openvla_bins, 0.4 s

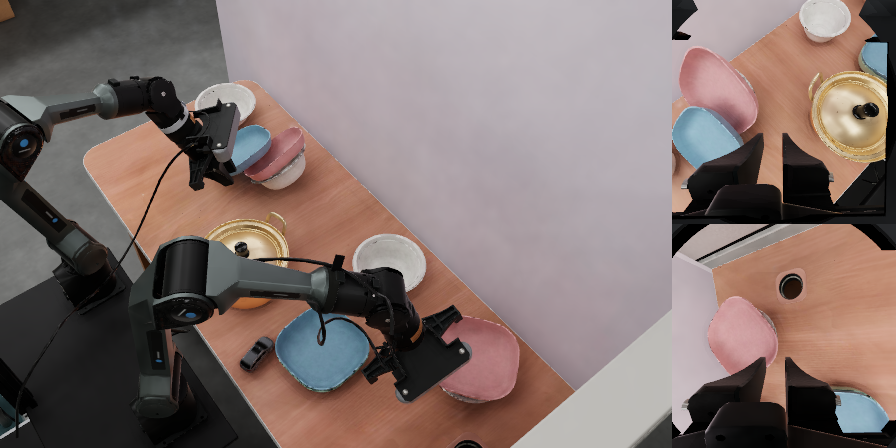R 137 216 1050, 33 53 78, -82 58 -4, 25. L -205 -95 1280, 47 54 70, -8 81 -58, 24. Camera 1086, 0 -61 -79

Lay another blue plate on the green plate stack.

128 128 128 128 128 128 65 111 115 146 136 131 123 64
